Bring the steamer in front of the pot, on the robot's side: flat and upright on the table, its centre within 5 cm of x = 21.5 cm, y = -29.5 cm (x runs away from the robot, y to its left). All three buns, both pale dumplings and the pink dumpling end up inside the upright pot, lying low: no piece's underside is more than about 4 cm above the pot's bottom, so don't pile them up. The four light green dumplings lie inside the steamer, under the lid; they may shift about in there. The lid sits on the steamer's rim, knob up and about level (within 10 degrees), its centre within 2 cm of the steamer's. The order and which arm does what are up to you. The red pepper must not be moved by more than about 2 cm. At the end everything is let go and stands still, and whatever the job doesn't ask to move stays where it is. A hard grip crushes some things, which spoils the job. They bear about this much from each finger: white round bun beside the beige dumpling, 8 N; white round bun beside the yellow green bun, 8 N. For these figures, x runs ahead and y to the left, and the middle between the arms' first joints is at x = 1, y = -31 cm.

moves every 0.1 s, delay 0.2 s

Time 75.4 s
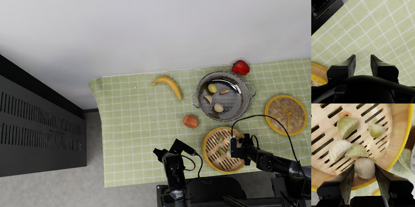C575 R608751263502596529497471596046 L519732250499600510415494552029

R500490497
R499480493
R498470492
R498464492
R497458498
R497454503
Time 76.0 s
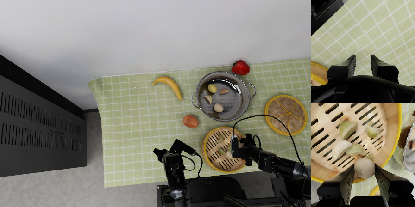C575 R607744262502596529498471596046 L519732250499600510415494552029

R498467503
R500482500
R502494498
R501497498
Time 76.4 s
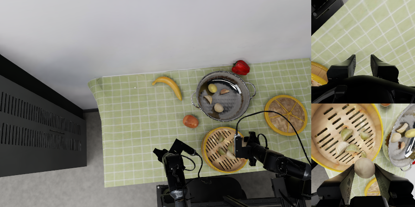C575 R606733263502596529497471596046 L519732250499600510415494552029

R500497499
R499497499
R499497499
R500498499
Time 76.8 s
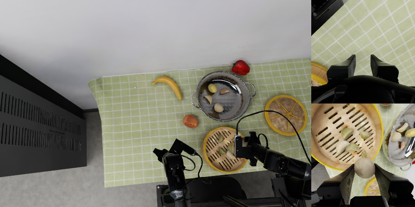C575 R606733263502596529496471596046 L519732250499600510415494552029

hold
hold
hold
hold
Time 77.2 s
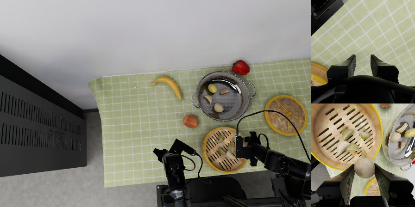C575 R606733263502596529497471596046 L519732250499600510415494552029

R500500514499506503500
R499500528499513507500
R499500540498519510500
R497502544498520511500
R495503531498515509500
R495503532498515509500
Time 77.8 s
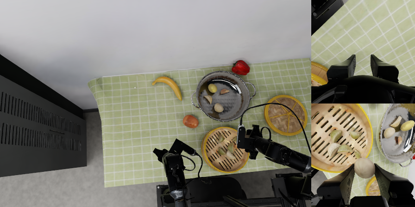C575 R608731274500596527515474595046 L519732250499600510415494552029

R495502536498517510500
R495502529499514508500
R495502532499516509500
R495503536498518510500
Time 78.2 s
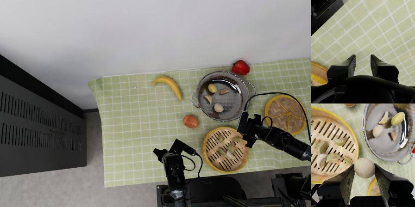C575 R607731284496597525533478592046 L519732250499600510415494552029

R495503530499515509500
R496503533499516509500
R495502537498517510500
R496502530499514508500
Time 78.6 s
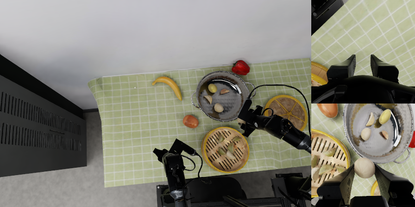C575 R607731294492597525549482585046 L519732250499600510415494552029

R496502532499516509500
R496503536498518510500
R496503531499515509500
R497504532498516509500
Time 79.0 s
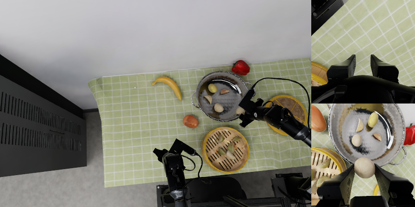C575 R607731305488596525565489575046 L519732250499600510415494552029

R496505535498518510500
R496511538497520510500
R498518536496521510500
R499530529494514504500
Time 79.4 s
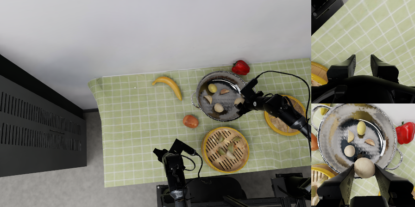C575 R606732316483595526578497562046 L519732250499600510415494552029

R499539523492508499500
R498533515493503498500
R500536508492502496500
R500539506492501496500
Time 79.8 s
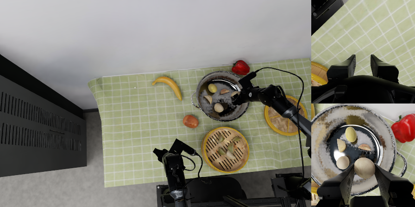C575 R606742324484597521585502552046 L519732250499600510415494552029

R500530504494501497500
R501527502496500498500
R501522501498500498500
R500515502
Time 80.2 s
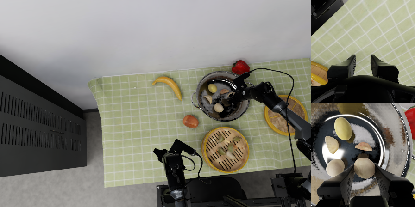C575 R607752325488598514586503551046 L519732250499600510415494552029

R499510502
R499505503501500501513
R498503503501500501513
R498503503501500501507
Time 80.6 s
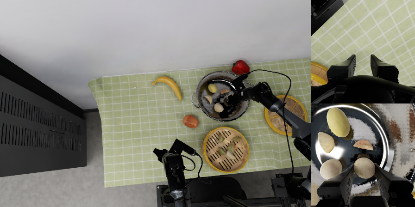C575 R607755325489599513586503551051 L519732250499600510415494552029

R499504503
R499504502
R500503501
R502486497
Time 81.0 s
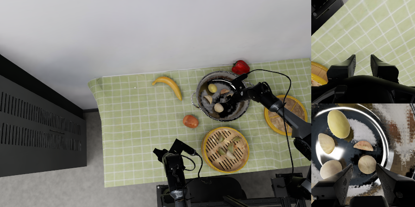C575 R606755325488598514586503551058 L519732250499600510415494552029

R505470494
R506449491505500503495
R506432491512500507495
R503448494510500506495
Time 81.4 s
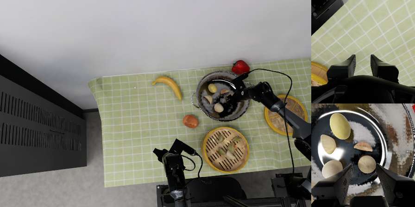C575 R607749325488598515586503551056 L519732250499600510415494552029

R501471498507500504495
R500491499502500501495
R501499498500500500495
R500498498500500500495
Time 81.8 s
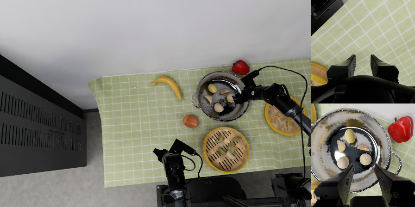C575 R608736324483596523586503552049 L519732250499600510415494552029

R500498498500500500495
R500498499
R500498499
R500498499
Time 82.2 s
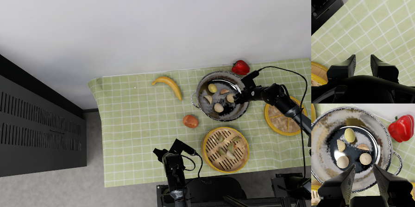C575 R608736323483596523586503552043 L519732250499600510415494552029

hold
hold
hold
hold
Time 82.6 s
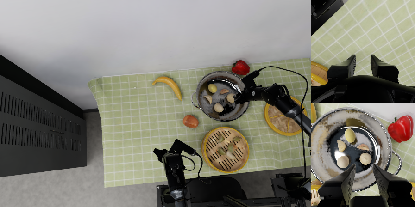C575 R608736323482596524586503552043 L519732250499600510415494552029

R495500491499500500500
R482501467496498499500
R468503433492495498500
R459504398488491495500
R464505373486489492500
R480506363487489489500
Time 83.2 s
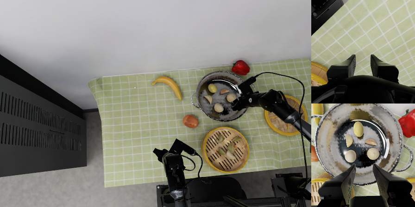C575 R599736306483597516583506556043 L519732250499600510415494552029

R499507367489490487500
R516507384492491487500
R524506410495493488500
R522505442497496491500
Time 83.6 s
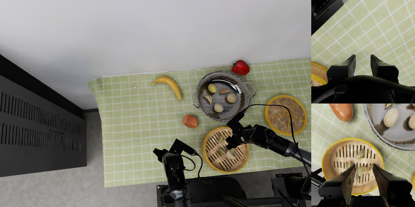C575 R594738261492600501575505566043 L519732250499600510415494552029

R514503473499498494500
R508502492500500496500
R505501499
R504501501
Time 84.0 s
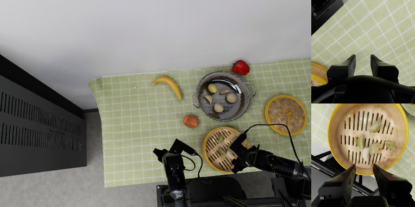C575 R599738247498600498573503569043 L519732250499600510415494552029

R504501501
R504501501
R503501501
hold
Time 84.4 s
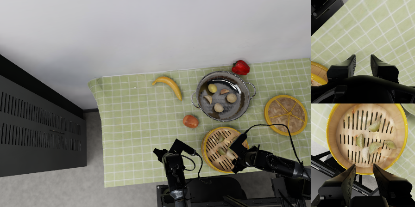C575 R599738247499600498573502568043 L519732250499600510415494552029

hold
hold
hold
hold
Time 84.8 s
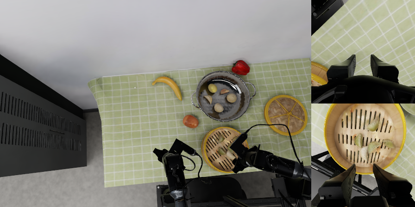C575 R600738247500600499573501568043 L519732250499600510415494552029

R500508500499507501500
R500515500497514502500
R500524501498513502500
R497529501498508502500
R496531501499504503500
R496530501499503503500
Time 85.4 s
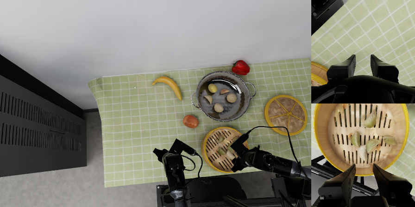C575 R601744247501600498579500561043 L519732250499600510415494552029

R496524501499503503500
R496519502499502502500
R496511501
R497506501
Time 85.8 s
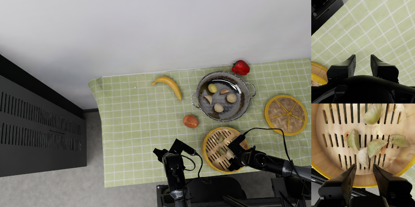C575 R601752247501600497580501560043 L519732250499600510415494552029

R498504501
R498503501
R498503501
R498502501
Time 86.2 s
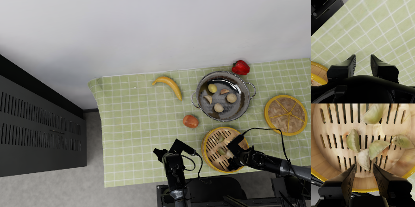C575 R601753247501600497580501560043 L519732250499600510415494552029

R499502500499502502472
R499501500500501501472
R500501500500501500484
R500500500500500500490
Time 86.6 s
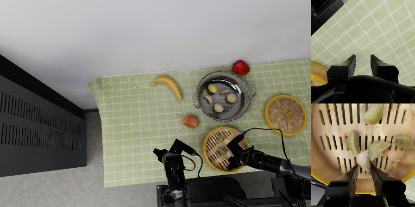C575 R601754247499600497581503559025 L519732250499600510415494552029

R500499500500500500490
R500499500500500500490
R500489500
R500478500
R500468501
R500461502
R500456506501500502490
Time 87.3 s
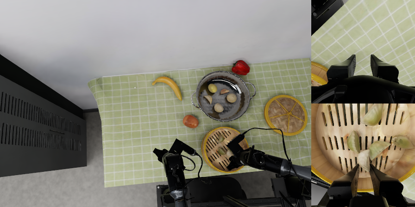C575 R600750248499600497581503559025 L519732250499600510415494552030

R500451510502500504490
R501464508501499503490
R502479504
R502491500
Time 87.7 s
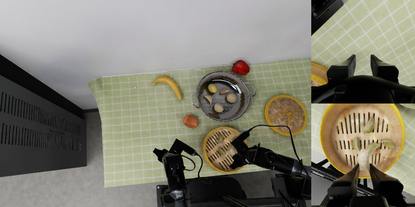C575 R599737250495600499582505558025 L519732250499600510415494552030

R502495499
R501495500
R500495500
R500497500
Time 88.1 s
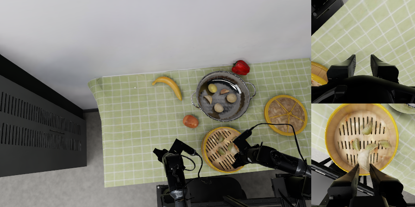C575 R600736250496600498581505558025 L519732250499600510415494552030

hold
hold
hold
hold
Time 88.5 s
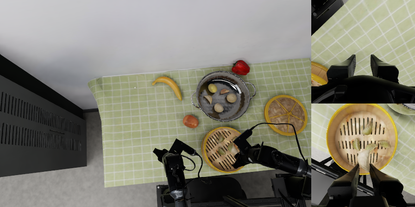C575 R600735250495600498581505559025 L519732250499600510415494552030

R501500515502500501490
R502499530503500502490
R501499541504500502490
R501500546505500502490
R500502546505500502490
R500503548505499502490
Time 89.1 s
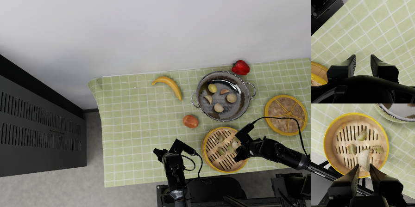C575 R601734260493600500582506557025 L519732250499600510415494552030

R500502549506499502490
R500502549506499502490
R500502549506499502490
R500502550506499502490
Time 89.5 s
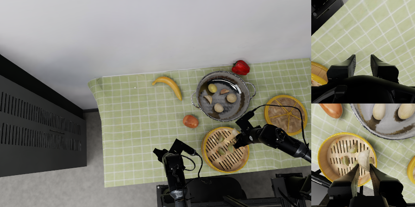C575 R602734275491599504582506557025 L519732250499600510415494552030

R501502550506499502490
R501504549506499502490
R501505549506499502490
R500506548506499502490
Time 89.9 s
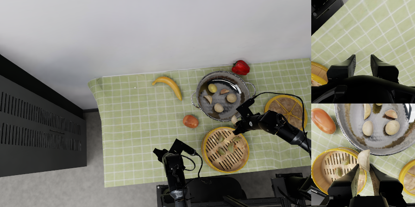C575 R602733290488599508582505557025 L519732250499600510415494552030

R499514545504499501490
R499523541
R499522529
R498529521499500498490
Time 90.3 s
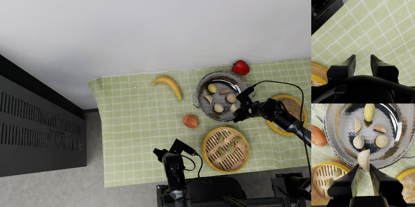C575 R603737304488598512582503558025 L519732250499600510415494552030

R497535516497500497490
R497529511497500498490
R499532508497500498490
R498534508497500498490
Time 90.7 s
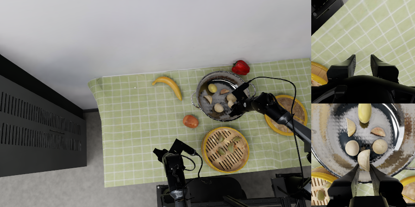C575 R604747309491599508582503558025 L519732250499600510415494552030

R497532508
R497528506499499499490
R497517504
R497509504
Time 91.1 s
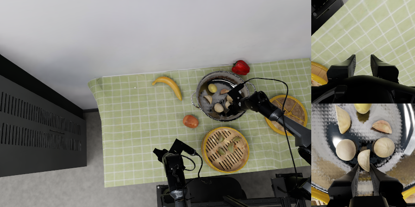C575 R604756310494600504582503558025 L519732250499600510415494552030

R498504503501500501515
R498504503501500501515
R498504503501500501511
R498504503
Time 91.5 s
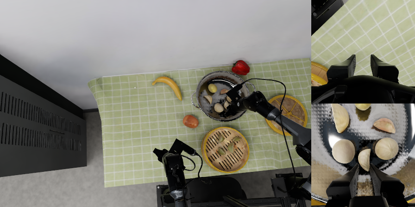C575 R604757310494600504581503558037 L519732250499600510415494552030

R498503502
R499503501
R501491499
R502480498
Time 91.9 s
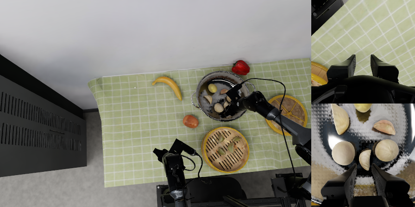C575 R603758311493600505581503558038 L519732250499600510415494552030

R502464497502500501500
R503451496504500503500
R503444496507500505500
R503442496509500506500
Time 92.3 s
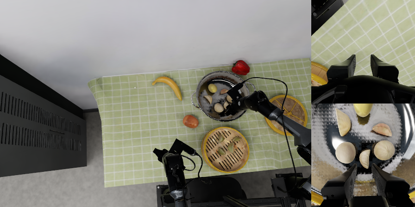C575 R603750311491599508581503558038 L519732250499600510415494552030

R503461495506500504500
R503481495
R503495495
R503500495
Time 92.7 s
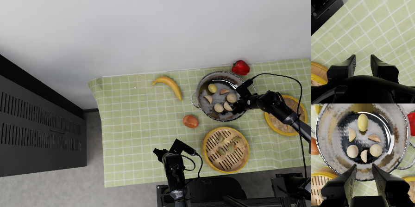C575 R603736311485598516581503558038 L519732250499600510415494552030

R502499496
R502499496
R502498497
R501498497
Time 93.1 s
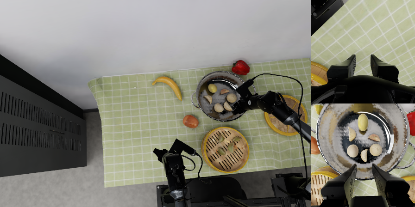C575 R604736311485598515581503558038 L519732250499600510415494552030

R500499498
hold
hold
hold
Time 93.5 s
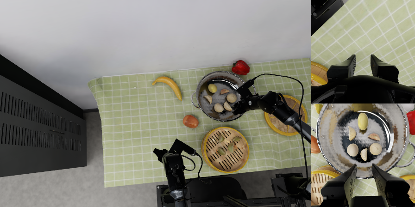C575 R604736310486598515581503558038 L519732250499600510415494552030

R507500502500502500500
R525500508499506500500
R551500513499513499500
R579501518498520499500
R600502515498525499500
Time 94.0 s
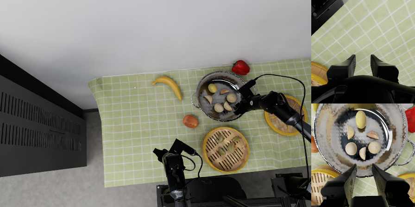C575 R610736311488598514584503554038 L519732250499600510415494552030

R610502508498529500500
R613503497499530500500
R608504486499530500500
R597505477499528500500
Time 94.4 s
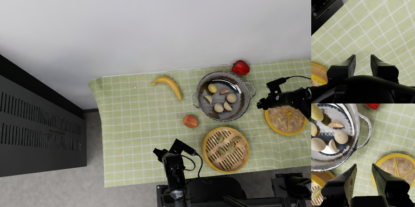C575 R646737312494599513597502525038 L519732250499600510415494552030

R581505473499525500500
R561504475500520501500
R539503483501513501500
R519502494502507501500
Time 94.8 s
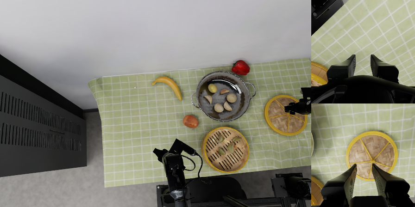C575 R676738303498599510600502495038 L519732250499600510415494552030

R507501501502502500500
R502500504
R501500504
R501500504
